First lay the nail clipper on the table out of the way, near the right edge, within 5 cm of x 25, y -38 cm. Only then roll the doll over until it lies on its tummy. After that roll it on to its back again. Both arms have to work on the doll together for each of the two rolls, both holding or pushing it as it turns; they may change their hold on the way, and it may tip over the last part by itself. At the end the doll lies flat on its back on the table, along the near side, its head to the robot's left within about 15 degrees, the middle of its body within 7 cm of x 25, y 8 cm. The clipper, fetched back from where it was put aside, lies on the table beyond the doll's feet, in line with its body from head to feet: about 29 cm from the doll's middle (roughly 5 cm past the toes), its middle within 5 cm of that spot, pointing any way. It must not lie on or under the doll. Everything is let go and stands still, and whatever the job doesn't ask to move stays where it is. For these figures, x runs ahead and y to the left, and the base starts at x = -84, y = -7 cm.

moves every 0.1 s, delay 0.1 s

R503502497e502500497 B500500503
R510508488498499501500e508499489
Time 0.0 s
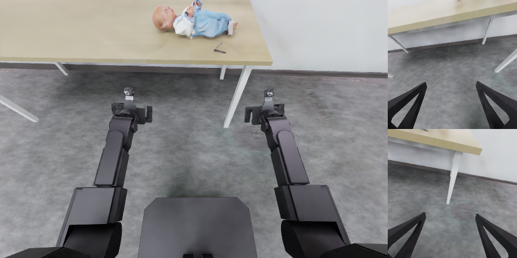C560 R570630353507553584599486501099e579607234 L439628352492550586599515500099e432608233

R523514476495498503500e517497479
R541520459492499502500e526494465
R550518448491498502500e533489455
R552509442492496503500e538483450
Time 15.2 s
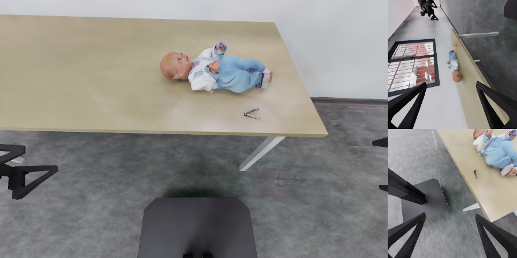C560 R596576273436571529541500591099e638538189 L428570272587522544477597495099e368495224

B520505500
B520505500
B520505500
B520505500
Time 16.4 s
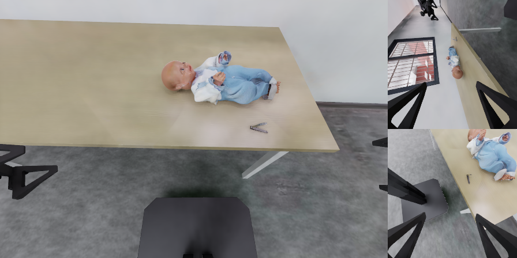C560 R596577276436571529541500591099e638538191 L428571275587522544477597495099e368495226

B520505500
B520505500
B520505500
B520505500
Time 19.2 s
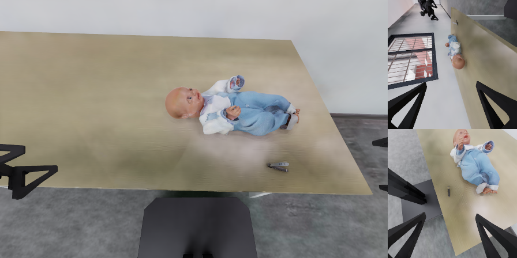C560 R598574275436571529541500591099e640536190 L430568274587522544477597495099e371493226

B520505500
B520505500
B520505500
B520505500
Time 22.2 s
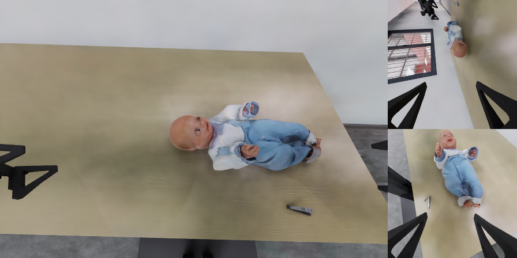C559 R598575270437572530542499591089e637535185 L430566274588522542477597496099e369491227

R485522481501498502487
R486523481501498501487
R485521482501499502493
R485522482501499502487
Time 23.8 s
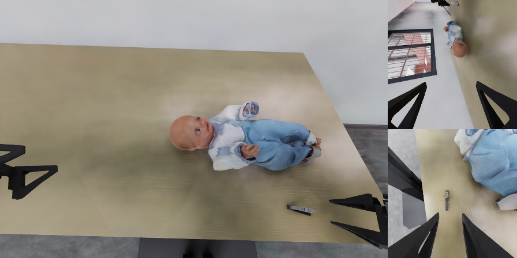C559 R586599250434571527536499593045e616557169 L430566274588522542477597496099e369491227

R496505493
R497503497
R499501499e503496500
Re504496500
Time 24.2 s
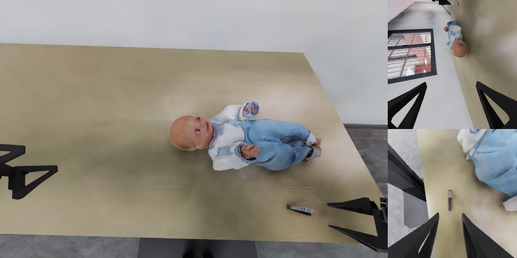C559 R585601248434570526536499593045e614558168 L430566274588522542477597496099e369491227

R498500496
R498499498
hold
hold
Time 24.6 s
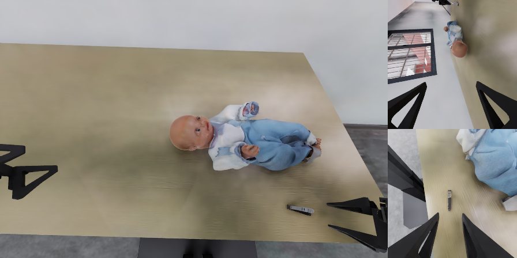C559 R585601248434570526536499593045e615558167 L430566274588522542477597496099e369491227

hold
hold
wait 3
R490510502500497499500
R481517504500495499500
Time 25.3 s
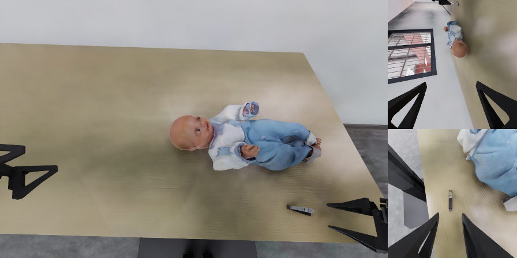C559 R584602248435571525535500594045e615558168 L430566274588522542477597496099e369491227

R479512508501496502500
R482509509502498502500e503506508
R484510507e506500506
R483505504
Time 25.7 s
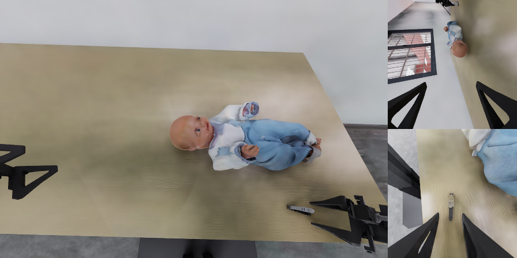C559 R578608250434572523532500595045e614561170 L430566274588522542477597496099e369491227

R487505504
R491504504
R494504506e510495506
R496506505e511492506
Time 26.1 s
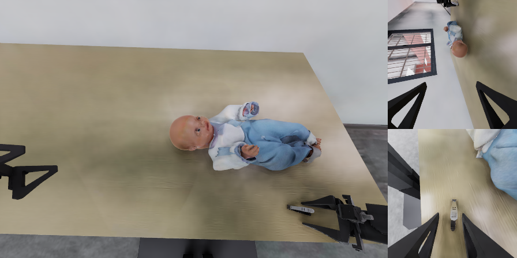C559 R575610250434572522531500595045e616561171 L430566274588522542477597496099e369491227

R497505497
R498507498
R498507500e508494504
R498507501e508494504
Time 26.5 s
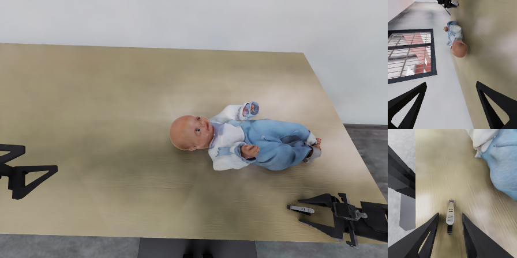C559 R574611251433571522529499596045e619559173 L430566274588522542477597496099e369491227

R500500500500500500500 B500500500
R500500500500500500500
R500496503
R499496504
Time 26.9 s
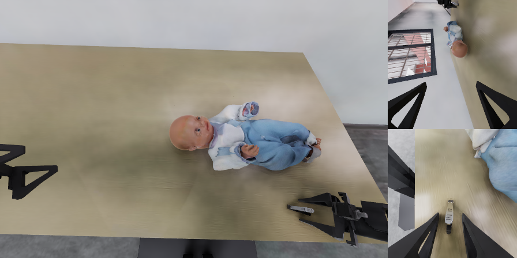C559 R575611252434571523530498595045e621556174 L430566274588522542477597496099e369491227

R499497503
Re495505498
Re495505498
R500499504
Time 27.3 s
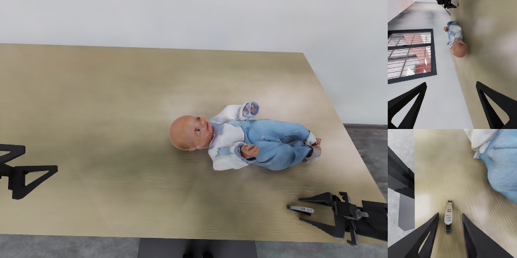C559 R574611252434571523530497595045e621556173 L430566274588522542477597496099e369491227

R500500503
R500500502
hold
R500500502
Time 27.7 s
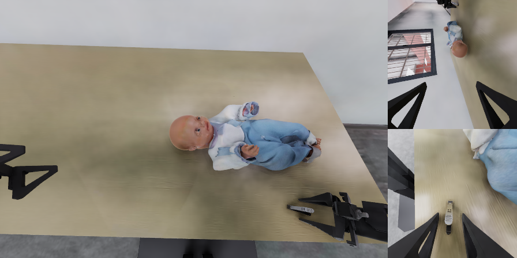C559 R574610252434571524531497595045e620557173 L430566274588522542477597496099e369491227

R500500502
hold
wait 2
R500500500500500500495
R500500500500500500495
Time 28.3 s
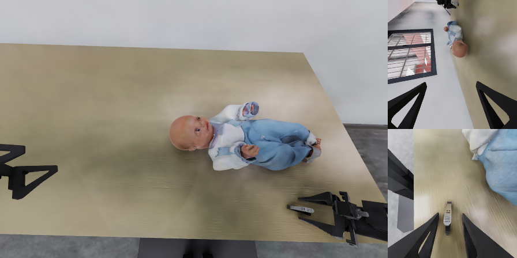C559 R574610252433571524531497595044e620557173 L430566274588522542477597496099e369491227

R500500500500500500492
R500500500500500500492
R500500500500500500492
R500500500500500500492
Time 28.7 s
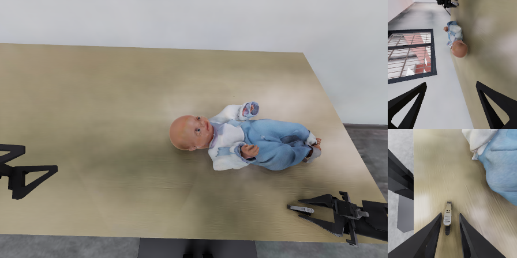C559 R574610252433571524531497595033e620557173 L430566274588522542477597496099e369491227

R500500500500500500492
R500500500500500500492
R500500500500500500492
R500500500500500500492
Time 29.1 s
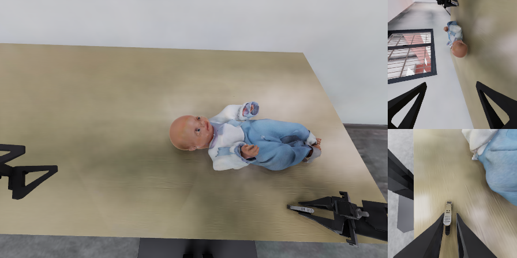C559 R574610252433571524531497595021e620557173 L430566274588522542477597496099e369491227

R501501500500500500492
R500501500500500500493
R500500500500500500495
R500500500500500500495
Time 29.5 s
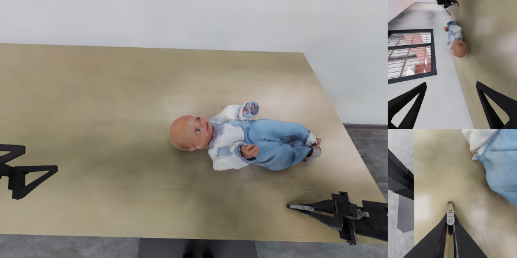C559 R574610252433571524531497595009e620557173 L430566274588522542477597496099e369491227

R500501500500500500495
hold
hold
hold
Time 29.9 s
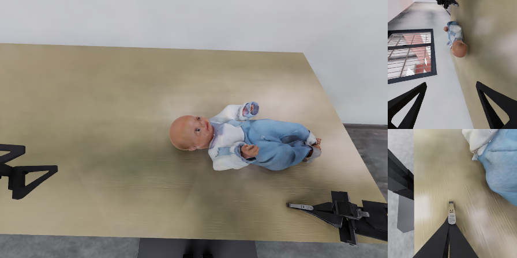C559 R574610252433570524531497595000e620557173 L430566274588522542477597496099e369491227

hold
R501482500
R502464501
R517470502499496497500
R525483506499495498500
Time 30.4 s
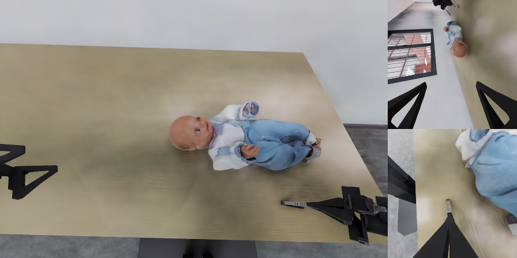C559 R575601254432569526533497594000e624552174 L430566274588522542477597496099e369491227

R527491512499498498500
R531498515498499498500e521479521
R533501515498498499500e521481524
R538504516498498498500
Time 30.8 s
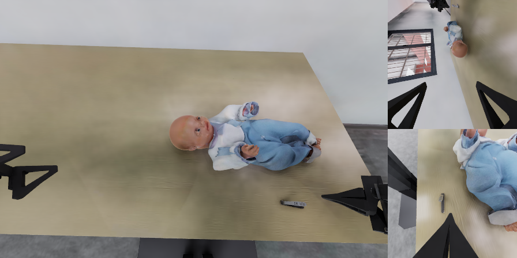C559 R584597259431569522528497596000e632543181 L430566274588522542477597496099e369491227

R537502520499499499500
R538501523e516486526
R537502521499499498500e517481527
R535502516497498498500
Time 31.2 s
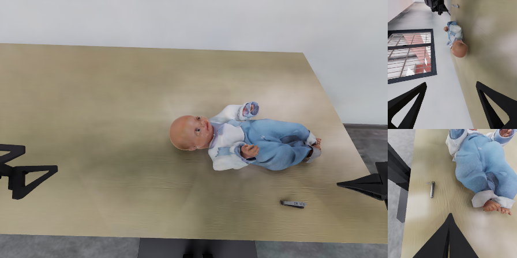C559 R598597266431569520525497597000e638540190 L430566274588522542477597496099e369491227

R534502519499499499500
R534502520499499499500e513482528
R533500521e517466535
R537503515496497497500
